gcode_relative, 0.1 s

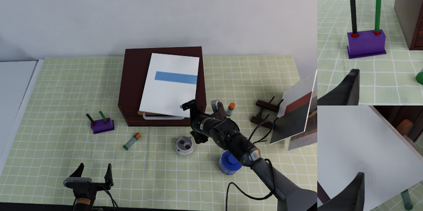R 342 -40 217, 51 41 -75, -67 -36 -65, 100. L 168 300 146, 95 3 -30, 3 -100 0, 100. Camera 3 -11 945, 47 10 -88, 7 -99 -8

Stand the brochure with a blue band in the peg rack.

T1 G91 G1 X-1.2 Y1.9 Z-1.0 A3.2 B-2.5 C-1.0 S99.8
